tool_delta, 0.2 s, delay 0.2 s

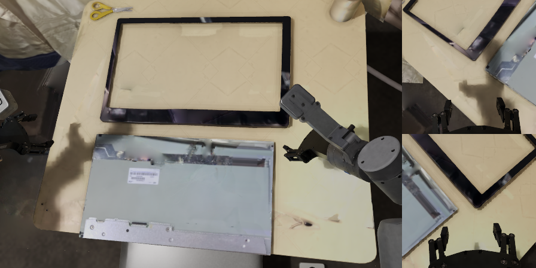R 111 709 211, -33 82 46, 67 -14 73, 70. L -474 713 247, 40 82 42, 58 13 -81, 70. Camera 857, -13 95 30, 99 13 0

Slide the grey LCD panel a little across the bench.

R467458514517486475500 L474544518483485527500
